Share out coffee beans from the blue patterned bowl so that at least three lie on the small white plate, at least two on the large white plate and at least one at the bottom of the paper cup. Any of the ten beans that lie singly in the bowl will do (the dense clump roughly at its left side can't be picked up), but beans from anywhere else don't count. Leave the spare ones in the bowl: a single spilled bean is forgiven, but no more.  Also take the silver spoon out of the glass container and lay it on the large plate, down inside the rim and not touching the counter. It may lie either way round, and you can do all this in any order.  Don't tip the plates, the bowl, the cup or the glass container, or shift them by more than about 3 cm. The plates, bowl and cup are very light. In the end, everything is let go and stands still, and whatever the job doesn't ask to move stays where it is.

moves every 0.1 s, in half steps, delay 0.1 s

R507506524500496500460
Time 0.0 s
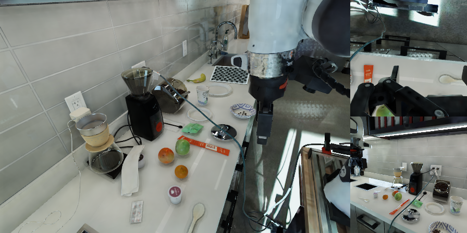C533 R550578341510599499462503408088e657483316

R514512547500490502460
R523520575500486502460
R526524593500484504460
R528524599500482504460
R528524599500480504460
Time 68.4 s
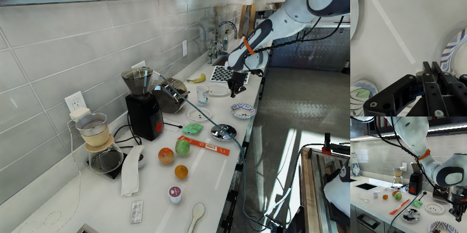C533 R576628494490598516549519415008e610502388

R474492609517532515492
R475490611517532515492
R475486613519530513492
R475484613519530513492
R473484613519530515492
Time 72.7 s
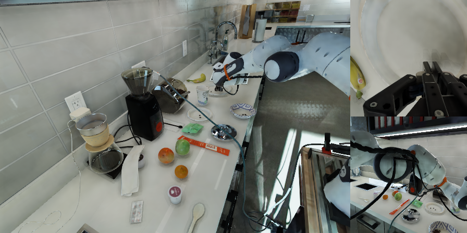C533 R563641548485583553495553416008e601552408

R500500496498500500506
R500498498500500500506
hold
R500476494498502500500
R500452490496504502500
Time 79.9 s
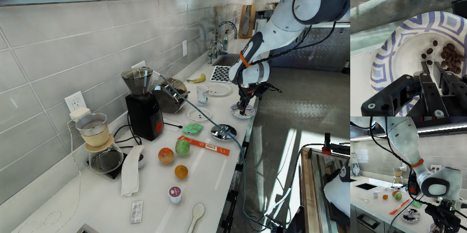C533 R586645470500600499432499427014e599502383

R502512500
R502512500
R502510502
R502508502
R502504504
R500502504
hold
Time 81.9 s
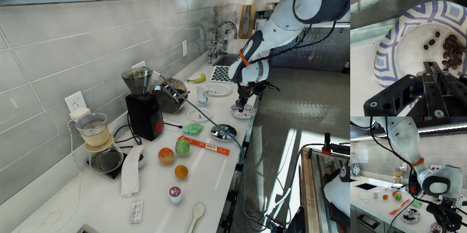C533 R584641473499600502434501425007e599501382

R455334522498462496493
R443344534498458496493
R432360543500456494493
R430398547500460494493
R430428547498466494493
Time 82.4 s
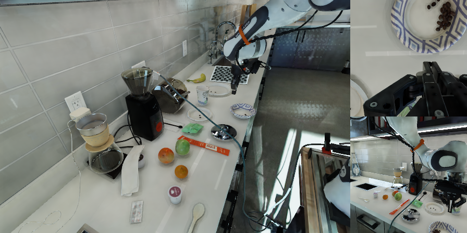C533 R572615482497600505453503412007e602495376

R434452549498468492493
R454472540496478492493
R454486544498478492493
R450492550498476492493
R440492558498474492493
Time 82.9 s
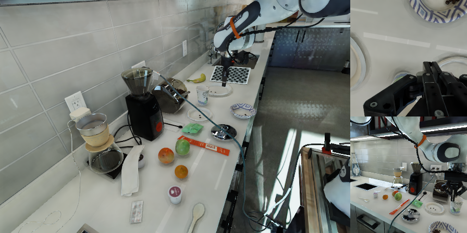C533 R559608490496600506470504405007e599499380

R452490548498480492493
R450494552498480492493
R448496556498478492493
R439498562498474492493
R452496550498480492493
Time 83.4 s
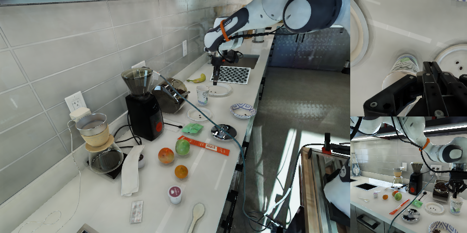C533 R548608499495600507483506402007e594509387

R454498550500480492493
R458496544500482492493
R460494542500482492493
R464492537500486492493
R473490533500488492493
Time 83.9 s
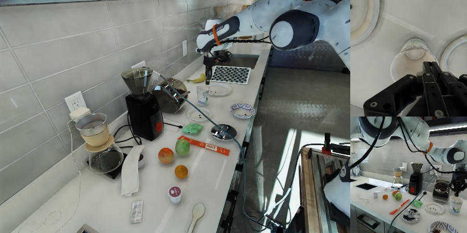C533 R539610506494600507495507400007e591521394

R477490527500490492493
R481488521500490492493
R485488517500492492493
R485486515500492492493
R487486513500494492493
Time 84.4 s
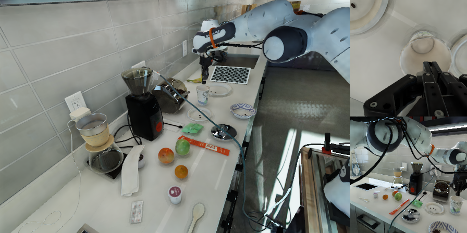C533 R534611511494600507501507400007e590530398

R485486513500494492493
R492486508500494494493
R496486506500496494493
R500486500500498492493e496528506
R500484496498498492493
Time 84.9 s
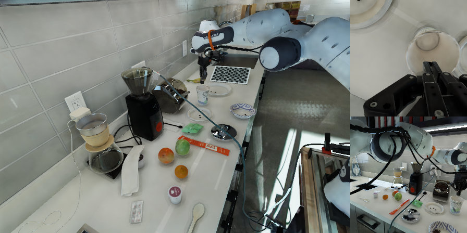C533 R532612513493599507503508400007e590538400

R500482494498498492493
R500482494500498492493e496510500
R500486496500500494493
R500490496
R500496496
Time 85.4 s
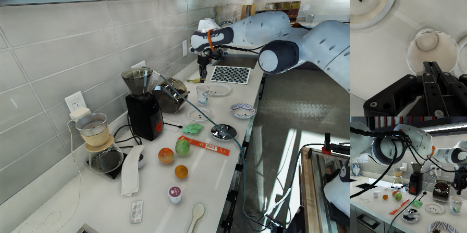C533 R532610513496600507506507400007e589540401

hold
hold
hold
hold
hold
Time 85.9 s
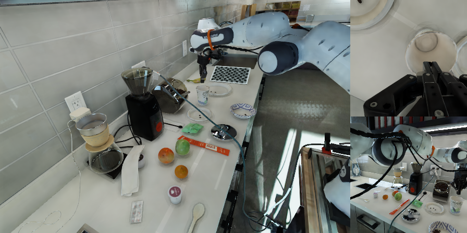C533 R532610513497600507505507400007e589541401

hold
R500524500
R500548500
R500548502
R500556504
R498554506
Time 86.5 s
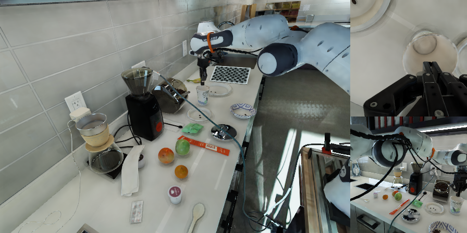C533 R533615512497600505504505400007e589542401

R498550506
R498544506
R496538506
R496526506
R496522506
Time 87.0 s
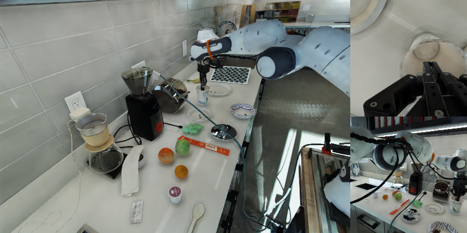C533 R533623512498600505504505400007e589545401

R496520506
R498520506
R498524506
R498524506
R498520506
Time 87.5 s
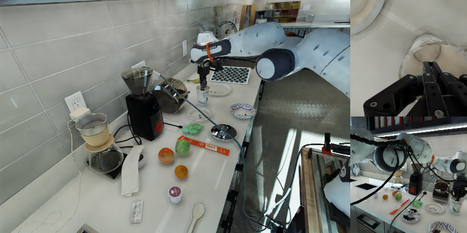C533 R533626512498600505504505400007e589546402

R496514506
R496508506
R496504506
R496504506
R498504506
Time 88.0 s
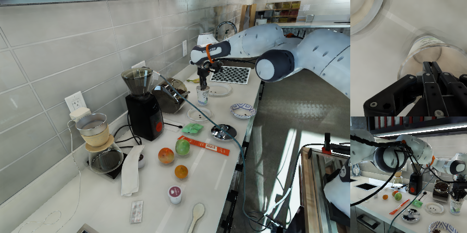C533 R533628512498600506504506400007e589547402

R498504504
hold
hold
R500496498
R502496498
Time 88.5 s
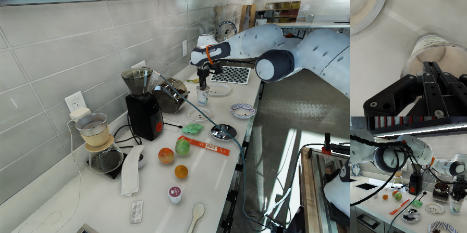C533 R532629513497600507504507400007e588547402

R502494496
R502494496
R502496498
hold
hold
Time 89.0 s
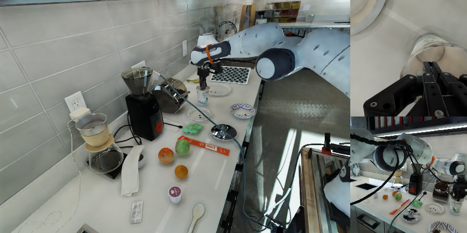C533 R532628513497600507504507400007e588546401

hold
hold
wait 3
R500500500500500500514
R500498500500500500506
R500498500500500500505
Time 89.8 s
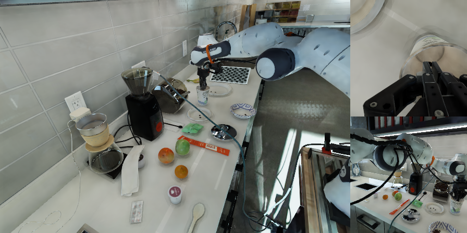C533 R532628513496600507504507400012e589546401

hold
R500476500
R502456500
R500422500498496502500
R502398496496494504500
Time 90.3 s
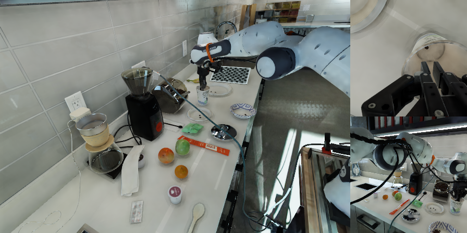C533 R532624513496600508505508400013e589543401

R489384478492488512529e514446495
R474380461487484517529
R456414440485482517526
R447448426485482517517
R445478420485484513508
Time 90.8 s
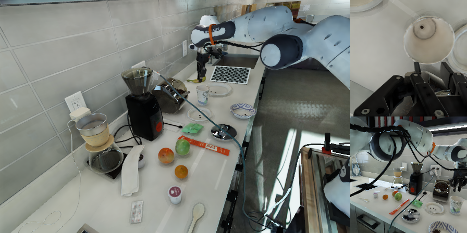C533 R527605510487599504512506401038e590535400

R451496424488486512500
R459502436492490510500
R466502451494492510500
R474502461496494508500
R479500469496494508500
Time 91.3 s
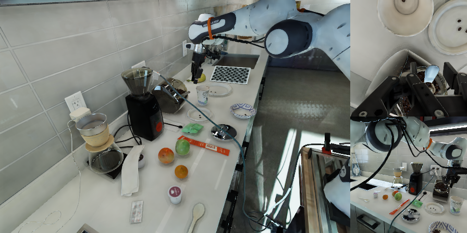C533 R518603499480598496519500402042e590527396

R481498475498496506500
R483498479498496506500
R483498481500496506500
R483498483500496506500
R483498483
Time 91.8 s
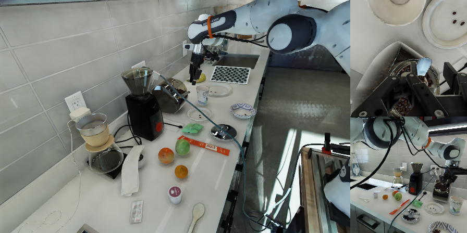C533 R515603494477597494522499403042e590524395

R487498485
R490498490
R492498494
R494498498
R494498498
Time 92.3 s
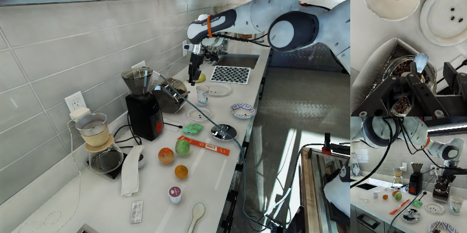C533 R514603493477597493523499403042e590522394

R494500500
R496500498
hold
hold
hold
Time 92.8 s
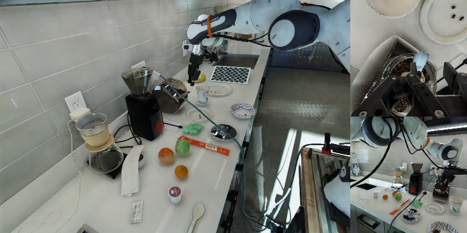C533 R513603492476597494523500403042e590522394

hold
hold
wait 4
R492520504
R486538503500502500500
R486536505
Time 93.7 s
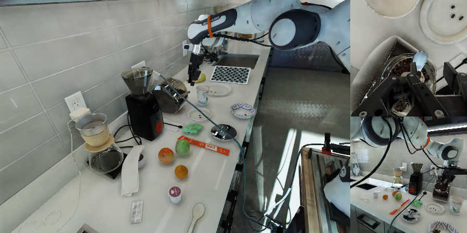C533 R513604492475597493523499403042e590522394

R484546507
R482548507500504498500
R480548509
R480544509
R480536511
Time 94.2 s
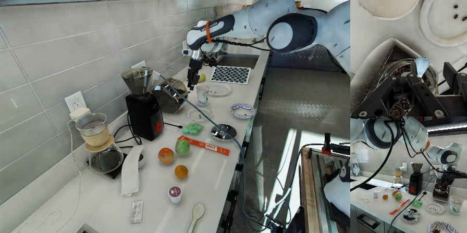C533 R512611491475597493523498403042e589524395

R481530513
R481526513
R481524513
R481526513
R481524513
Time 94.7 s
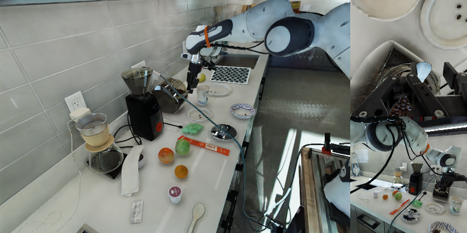C533 R510615491476597492523498403042e588526395

R483518513
R485514513
R485510513
R485508513
R485508513
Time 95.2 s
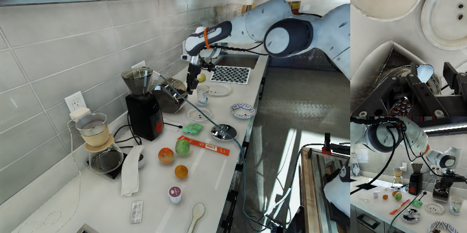C533 R510616491476597493523498403042e588528395

R487508513
R490508510
R494510506
R498510502
R502508500
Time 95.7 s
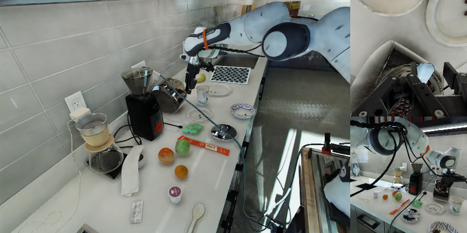C533 R508616493475597494521500402042e587530396

R506508498
R506508496
R508508494
R508508494
R508508494
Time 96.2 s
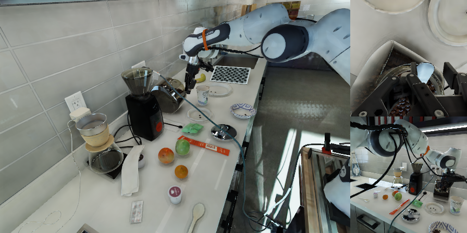C533 R507616493474597494521500402042e587531396

R508508494
R508508494
R508502496500502498500
R506494496
R508490498504516502500
R508486498510528504500
R512484498516536509500
R516482491518540511500
R522480489517544513500
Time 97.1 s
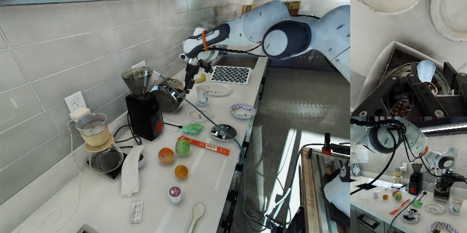C533 R506616495472596502509504400042e586527394

R531478485517544513500
R533478481514532509500
R537478479508520504500
R537478479502512502500
R535474481500506502500
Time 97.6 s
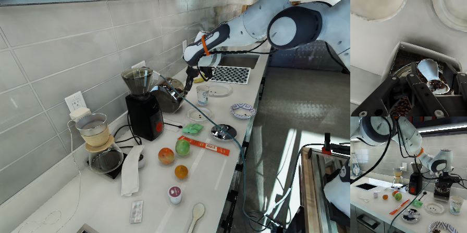C533 R505617496469594516489513401042e586519389

R531472485
R527470485
R523472483
R519482479
R517496479
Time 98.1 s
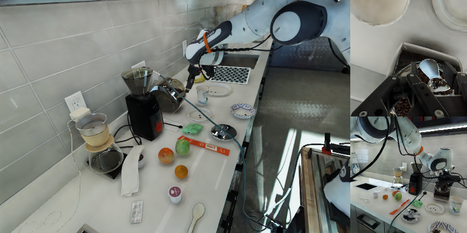C533 R507613496468593518486514402042e587516388

R513508483
R508514490
R502514496
R498508502
R496502506
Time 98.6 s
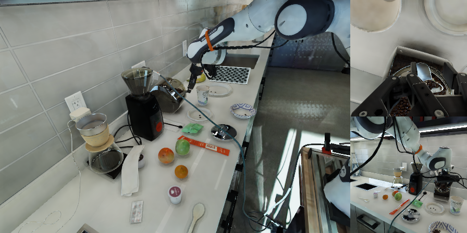C533 R510613493469593516486513402042e588513386

R494500506
R494500506
R494500506
R494500506
R494500506
R496500506
R496502504
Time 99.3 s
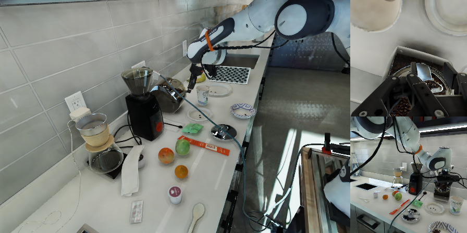C533 R510613493468593517487513402042e588513386

R496504504
R498504502
R498504502
hold
hold
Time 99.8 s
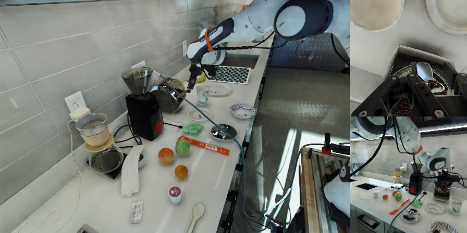C533 R509613494468593517487513402042e588513387

hold
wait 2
R502500502
R502502506
R502504508
R500508508
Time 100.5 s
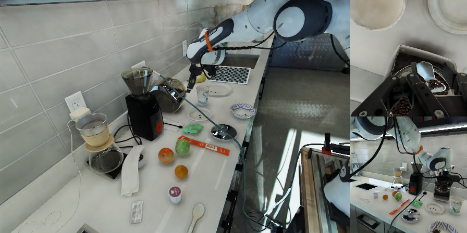C533 R509613494468593517487514402042e588514387

R500512506
R498514504
R496514502
R496514502
R496512502
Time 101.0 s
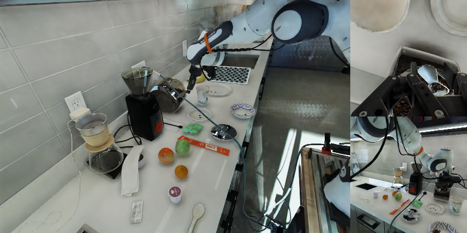C533 R509615496468593517486514402042e587516388

R496510502
R496506500
R496504500
hold
hold
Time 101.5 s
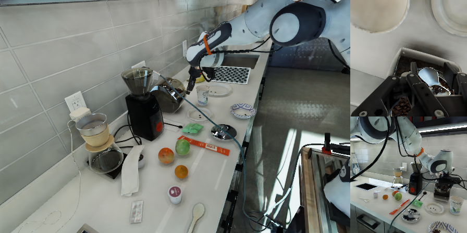C533 R508617496468593517487513402042e587517389

hold
hold
R498502500500500500460
R496504500500500500460
R498504500500500500461
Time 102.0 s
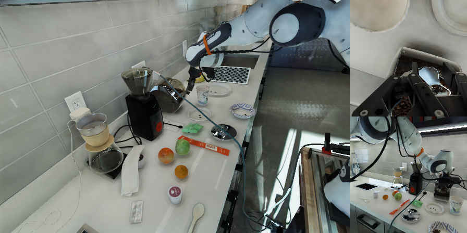C533 R508617496468593517487513402034e587517389

R498502500500500500471
R498502500500500500473
R498502500500500500473
R498498500500500500473
R498492500
R502482500
R504470500
R506472500
R506476498
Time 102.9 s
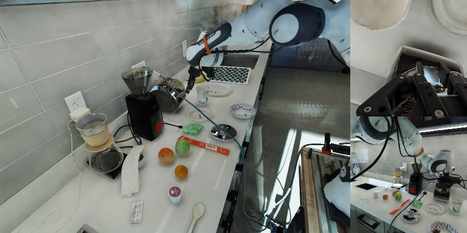C533 R508616496468593517487514402027e587517389

R506482494
R508486492
R508488492
R508488492
R508488492
R508490492
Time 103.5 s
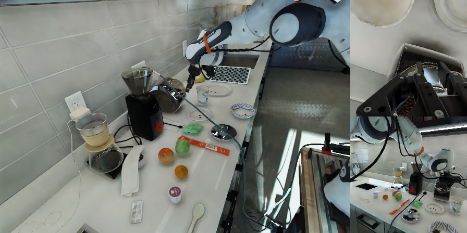C533 R507614497467593517487514402027e587517389

R508496492
R508500492
R506504494
R504504498
hold
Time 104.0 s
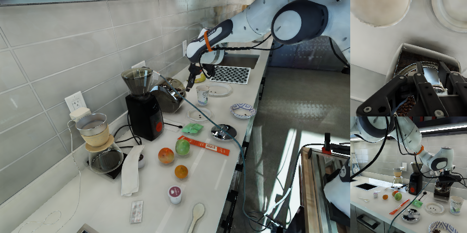C533 R508613496468593517487513402027e588515388

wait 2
R508488502
R516474505
R534450509
R550430512
R570428513
R582432511
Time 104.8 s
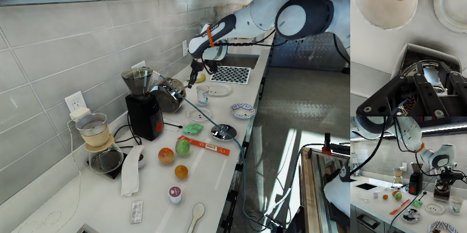C533 R512607498468593518485513402027e590512387

R590444510
R564464503
R562482511500506502490
R561494523500516506490
R571500535502522508490
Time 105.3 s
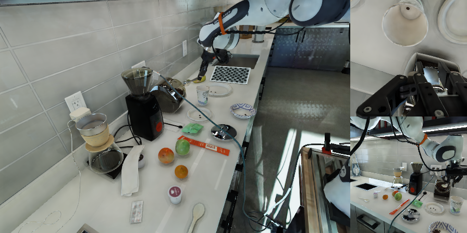C533 R528598500469593518483513402027e597505385

R557498534504522508490
R552500548506524510490
R548502560506528512490
R551504572507532514490
R539504566508526512490
